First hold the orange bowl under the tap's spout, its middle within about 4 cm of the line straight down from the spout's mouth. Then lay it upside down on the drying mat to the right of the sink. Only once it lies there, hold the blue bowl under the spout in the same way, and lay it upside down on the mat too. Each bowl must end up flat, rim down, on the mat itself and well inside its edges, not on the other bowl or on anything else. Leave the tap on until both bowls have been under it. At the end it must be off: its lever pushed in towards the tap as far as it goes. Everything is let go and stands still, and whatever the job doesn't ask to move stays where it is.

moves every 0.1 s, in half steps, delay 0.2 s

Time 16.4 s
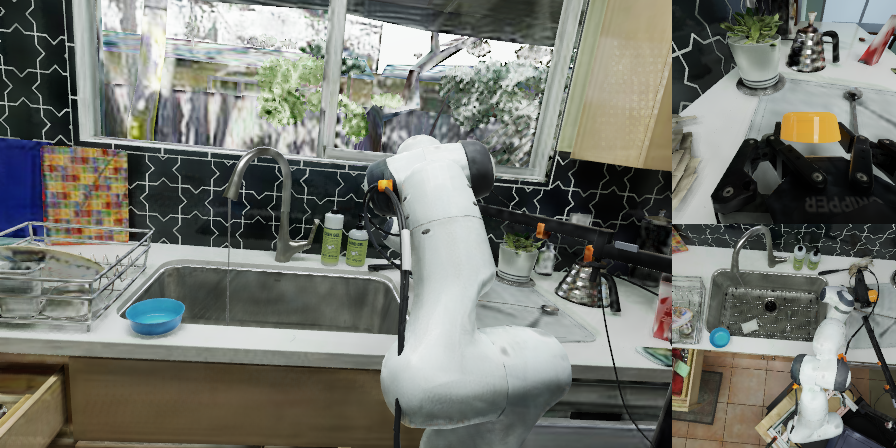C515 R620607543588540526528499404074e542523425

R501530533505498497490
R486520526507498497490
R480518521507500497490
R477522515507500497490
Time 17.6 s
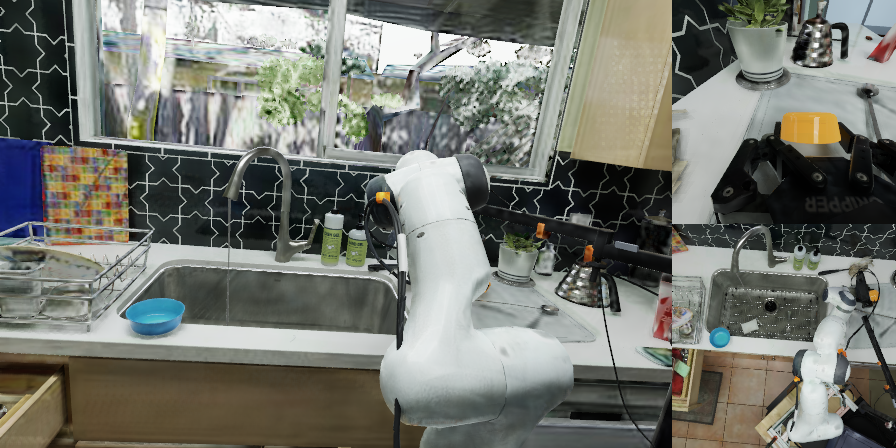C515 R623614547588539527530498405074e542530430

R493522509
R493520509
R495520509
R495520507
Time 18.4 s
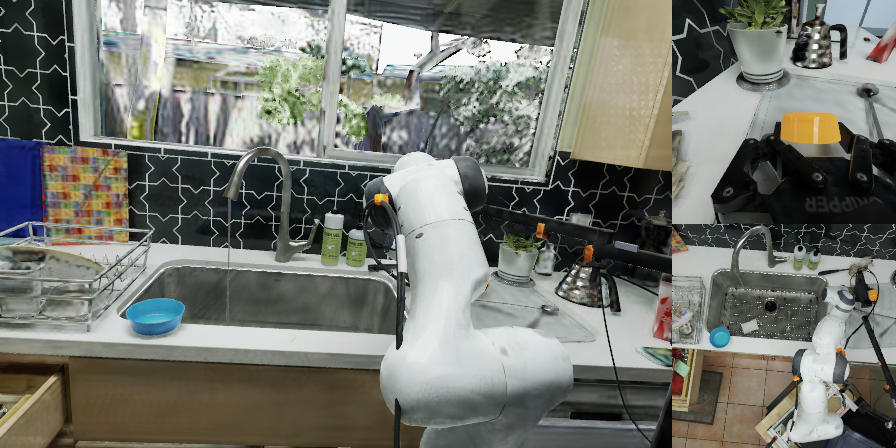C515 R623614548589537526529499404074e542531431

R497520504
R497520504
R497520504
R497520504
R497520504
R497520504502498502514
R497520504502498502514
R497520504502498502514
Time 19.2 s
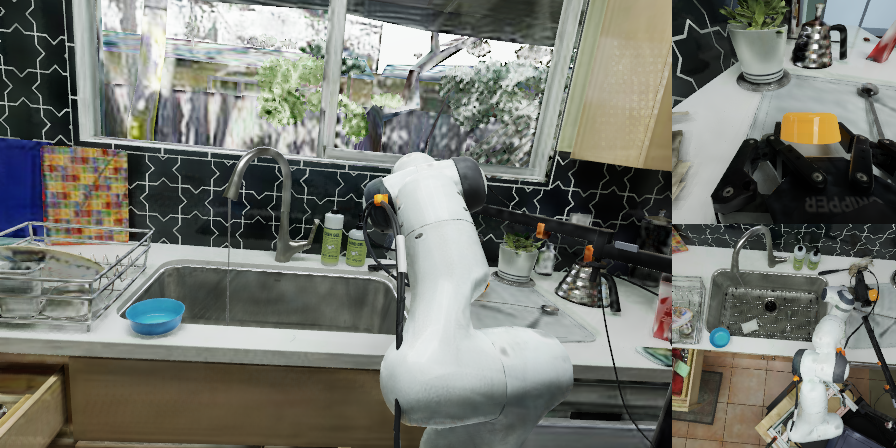C515 R623614548589537526528499404074e542531431

R500514502502500500508
R504494503
R505478507
R505478505
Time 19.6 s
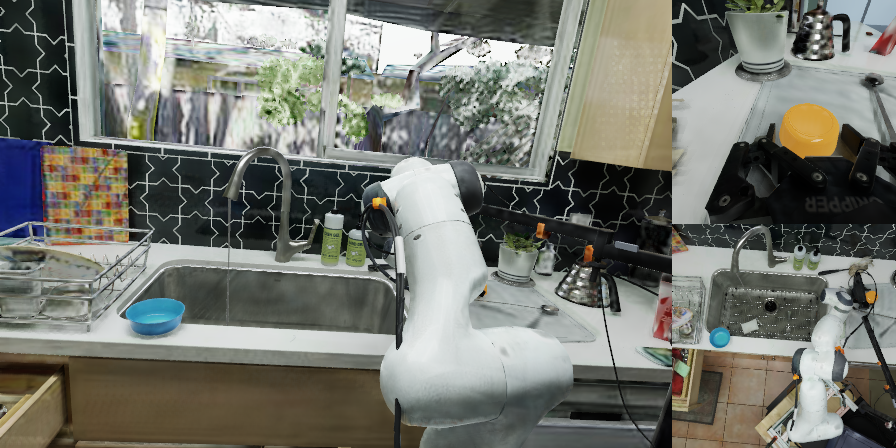C515 R622619547589538526529499404088e541533432

R506480503
R506484501
R505488497
R501492496
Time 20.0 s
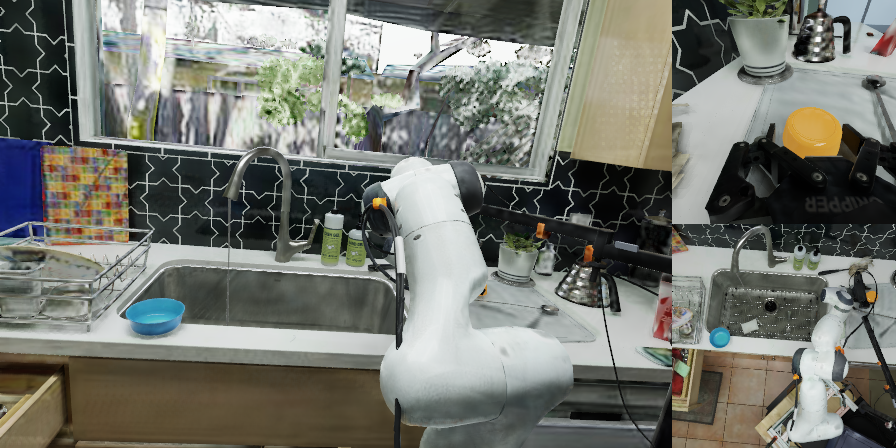C515 R622617549589537527529500404088e542533432

R499496496
R499498496
R499500496
R499500496
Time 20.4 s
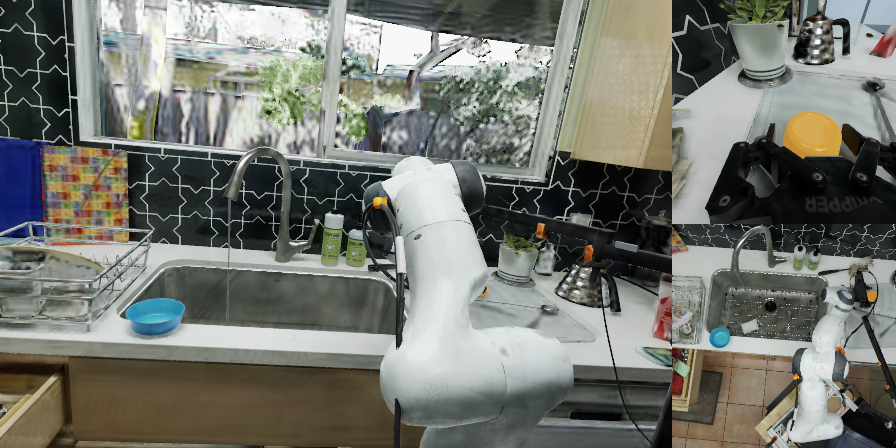C515 R623616549589537527529501404088e542533432

R499500494
R499500494
R499500494
R499500496
R496500497
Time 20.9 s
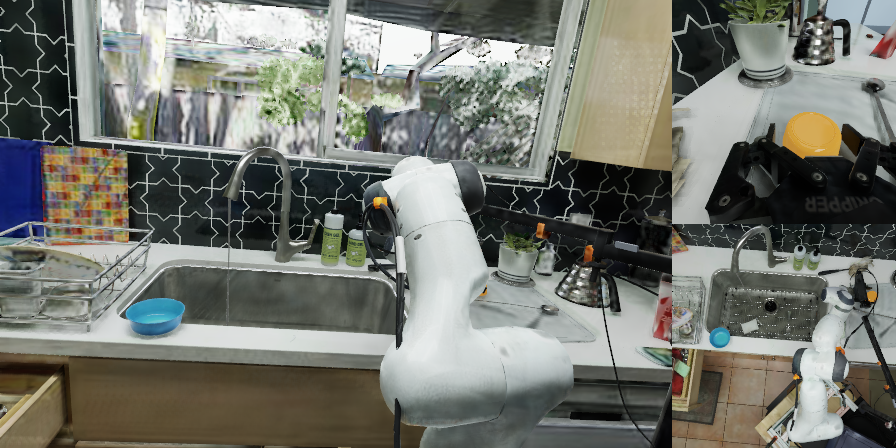C515 R623616549589537527529500404088e542532432

hold
hold
hold
hold
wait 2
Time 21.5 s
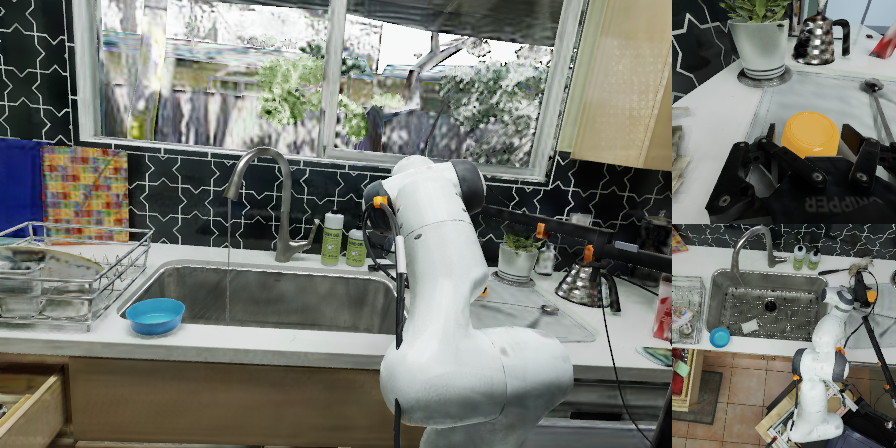C515 R622616548589537527529500404088e542532432

hold
R479474493
R456446485
R427428472506500503460
R405418459509498505460
R377430434522496514460
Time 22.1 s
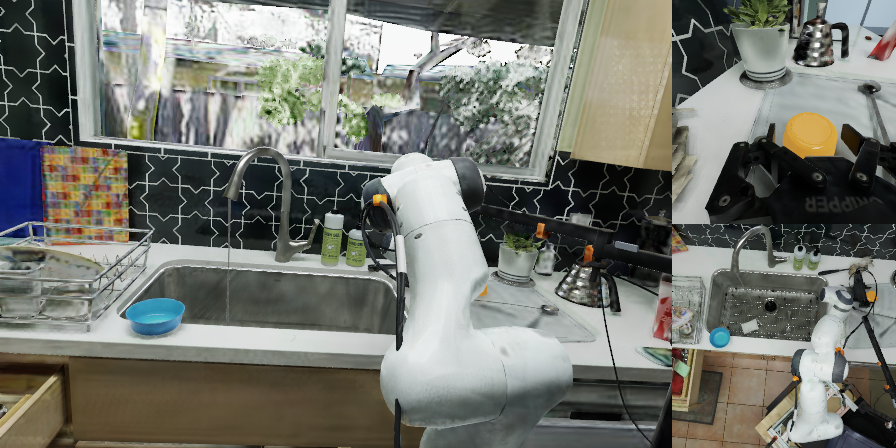C515 R620613548589537527529500404086e540530430

R360442413535494520460
R348454395545492525464
R344460384548492530473
R345462381550492532483
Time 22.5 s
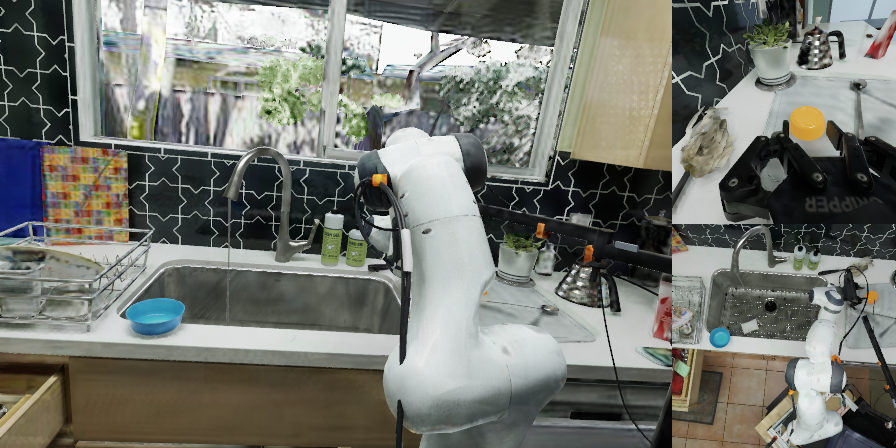C515 R601602543586538535533512406051e536518419

R349462379552494532493
R349464381551494536500
R348468385549494538500
R349474389546494540500
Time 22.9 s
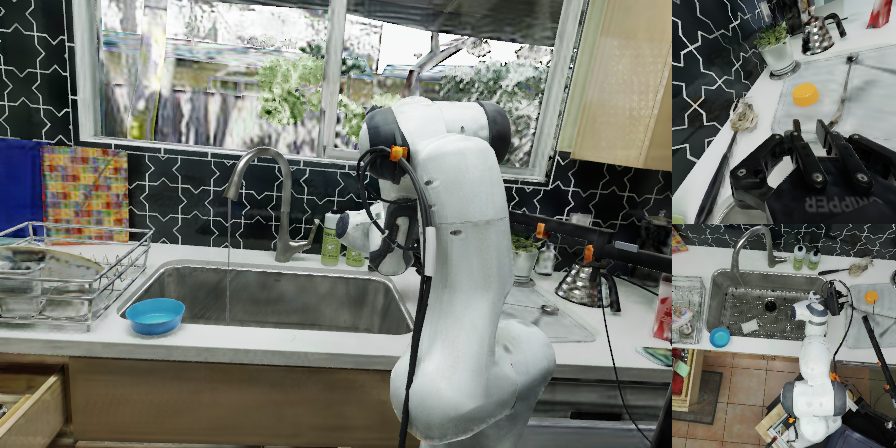C515 R576597529578539549535538414028e537505400

R351476394546494542500
R352480396546494544500
R354482398544494545500
R353486402544496545500
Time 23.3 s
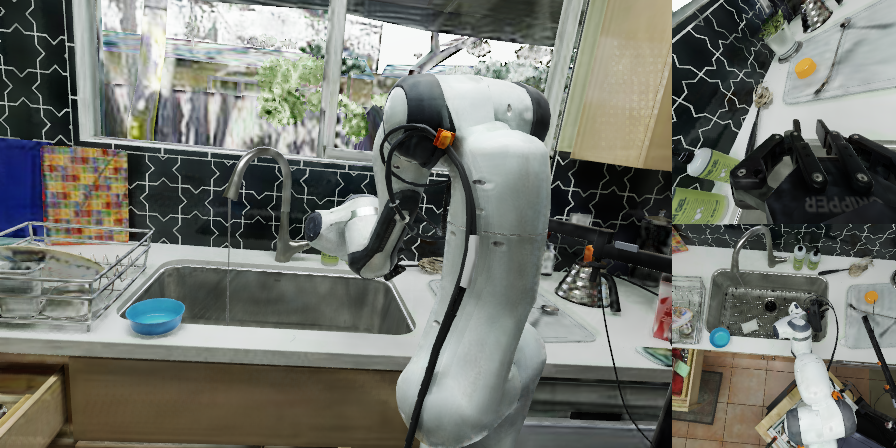C515 R550594513567540562530561427028e542497385

R353486404541496547500
R352488408539496549500
R352492410535496550500
R352494412530496553500
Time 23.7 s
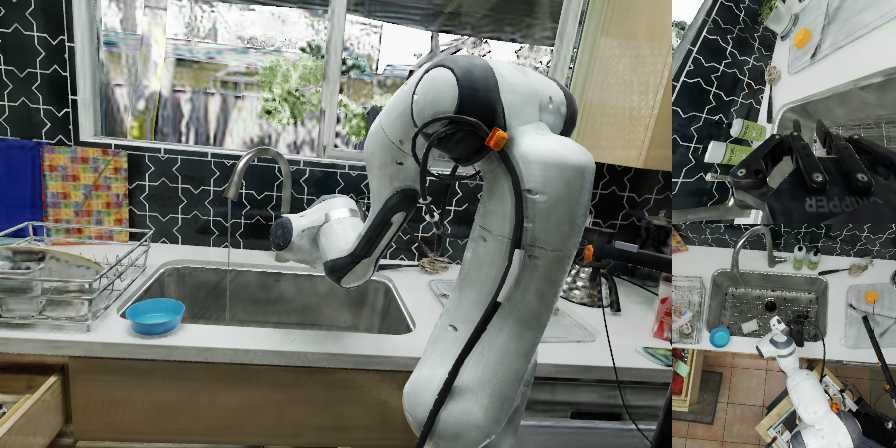C515 R525593498555541573518580443028e547495375

R352498412528498555500
R350502410524500556500
R348504409521500558500
R346506411519500558500
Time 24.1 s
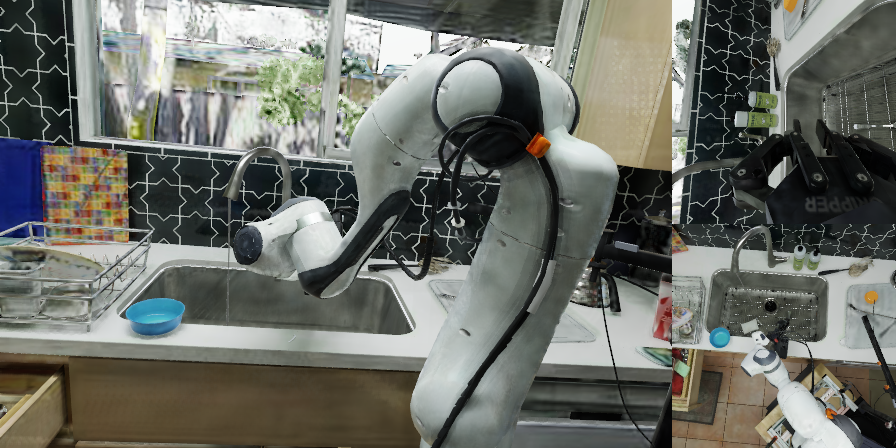C515 R500592484539540583500590457028e549494370

R346506413517500557500
R345508417513502559500
R338510420509502558500
R332514423505502559500
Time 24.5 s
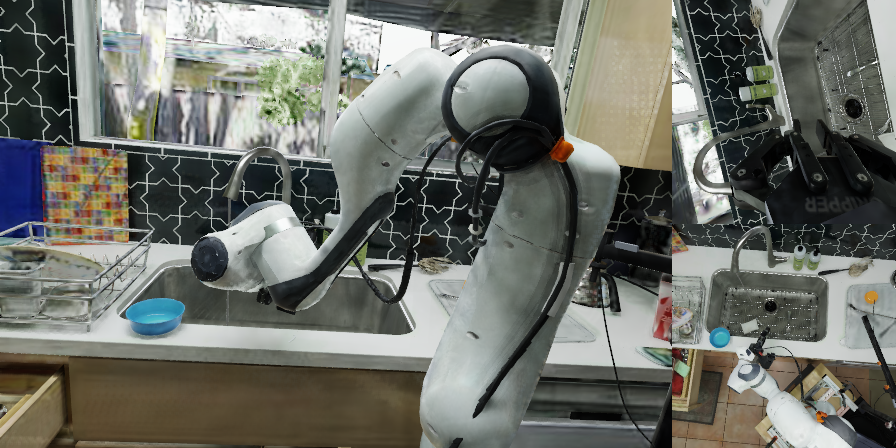C515 R473591467520539590474590466028e546494367

R325516426503502559500
R323520428499502559500
R321524427497500560500
R322532436495498558500
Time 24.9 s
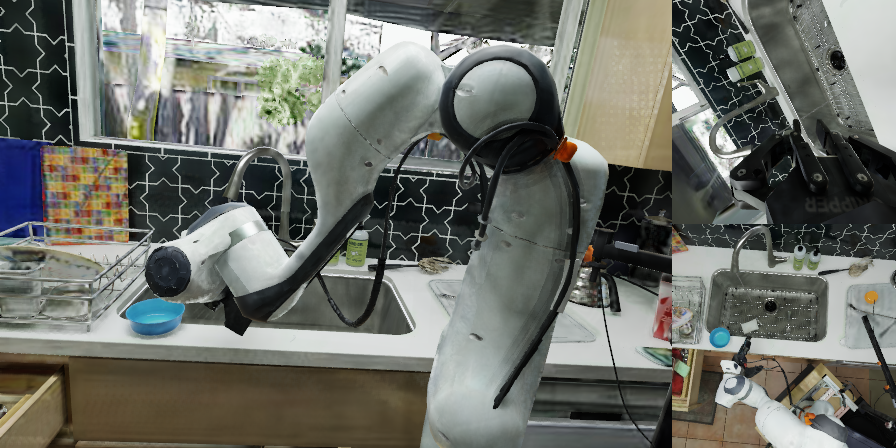C515 R450590453504539592450581468028e541495366

R325540444493494556500
R330552463490488553500
R333562482488484551500
R350566499487482545500
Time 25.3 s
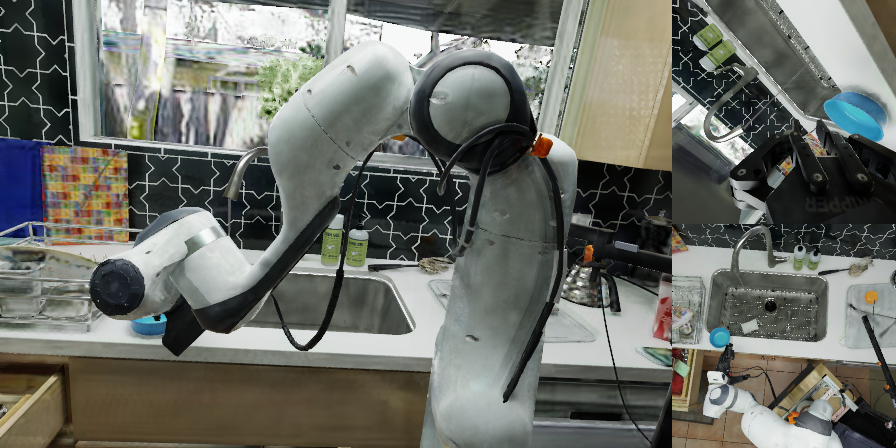C515 R430591442491539592434566465028e533496367

R365566507486482538500
R395558514487486528500
R420548520488492522500
R446536522490496515500
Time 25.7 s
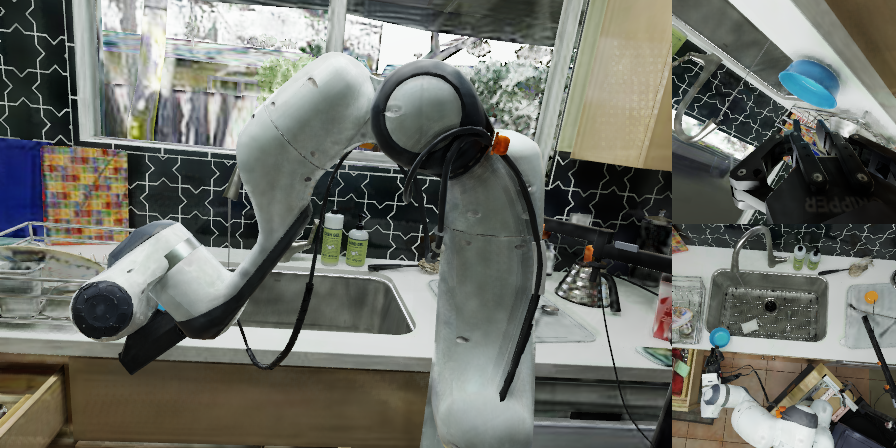C515 R410598437471538588426549454028e523499369

R462528522493500509500
R472524522493500505500
R477522521493502503500
R479522521493502503500
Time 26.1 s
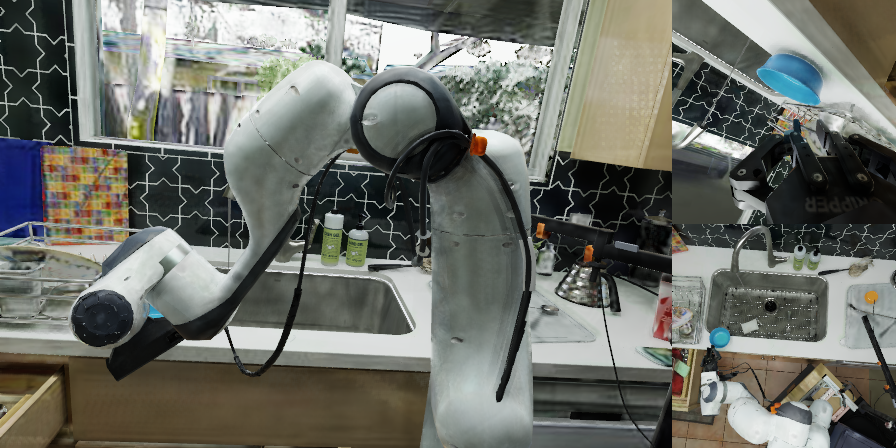C515 R406600437467538587425545452028e520501371

R479522521493502503500
R481520519493502503500
R486516514
R491510507
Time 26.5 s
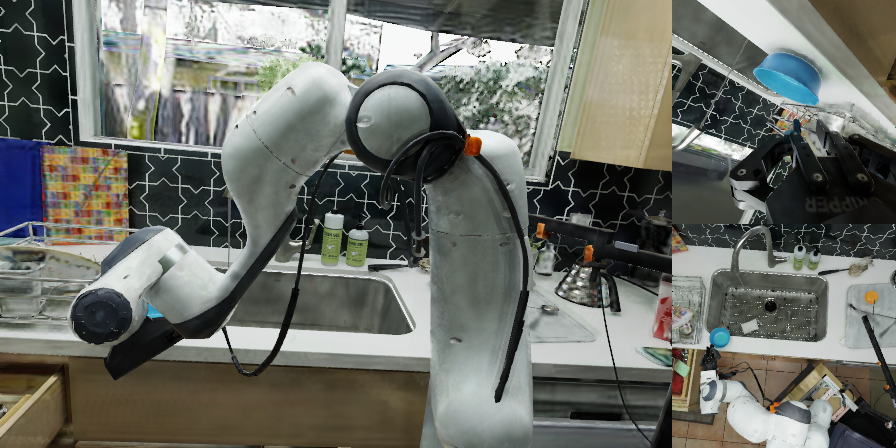C515 R405601438467539586424543451028e518502371

R496502499
R501498496
R503494496
R505494495
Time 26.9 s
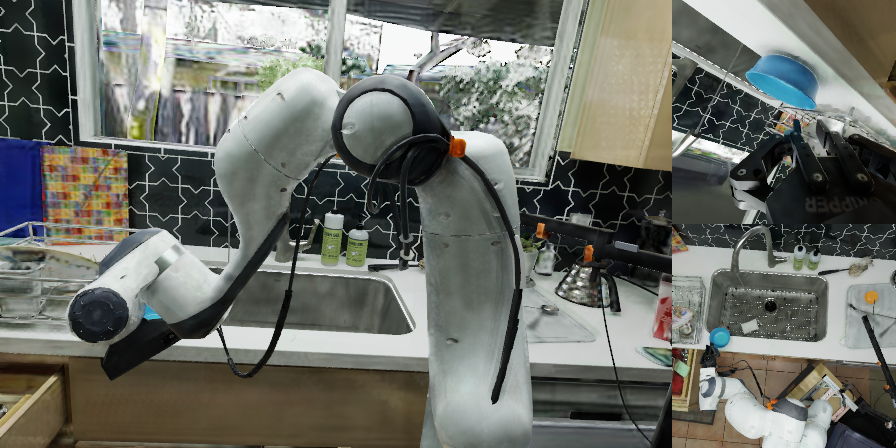C515 R403603440467540586424542451028e516503372

R505494495
R505496495
R505496497
R505496497
R505496497
R505496497
R507496497
R507498497
R507500497
R506502499
